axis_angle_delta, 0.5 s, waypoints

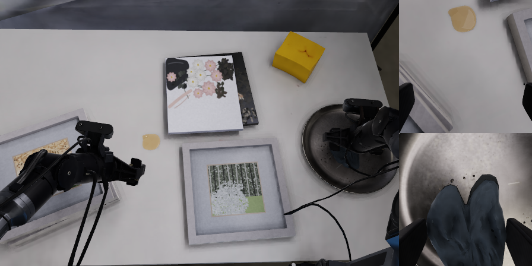R 319 -424 67, 22 -5 -98, -15 -99 2, 74. L 267 139 125, 34 -32 -88, -31 -93 22, 100. Camera 1 3 860, 42 -6 -91, -5 -100 4

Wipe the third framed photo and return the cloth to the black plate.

right position: 1.1 -1.5 -4.5; rotation: 0.63 0.23 -0.74 1.6; gripper: 6.5
left position: 0.0 0.0 0.0
